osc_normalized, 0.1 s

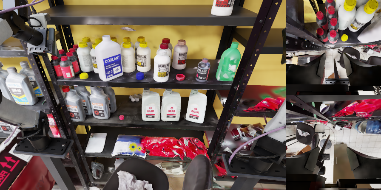R 270 -544 184, 47 2 -88, 1 -100 -2, 87. L 274 433 172, 81 -1 -59, 0 -100 2, 56. Camera -381 -48 460, 80 10 -59, 12 -99 -1

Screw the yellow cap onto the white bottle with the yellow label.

[-0.002, 0.085, -0.019, 0.008, -0.045, 0.016, -1.00, 0.005, -0.032, -0.037, 0.007, -0.021, 0.013, -0.29]
